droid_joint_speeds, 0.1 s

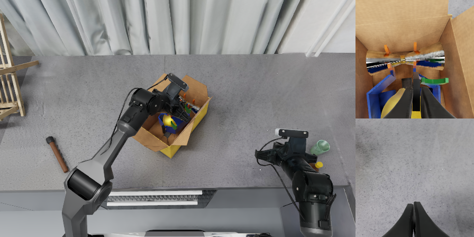R joints -8 55 -56 4 51 -4, 272 -313 184, 69 -5 -72, -8 -100 0, 0. L joints -32 117 -118 -10 60 14, 441 -20 141, 41 -42 -81, -70 -72 1, 7. Camera 6 -14 864, 47 0 -88, 0 -100 0

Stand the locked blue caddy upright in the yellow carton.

[-0.03, 0.00, 0.00, 0.02, 0.00, -0.05, 1.00, -0.02, 0.07, 0.01, 0.04, -0.09, -0.07, 1.00]
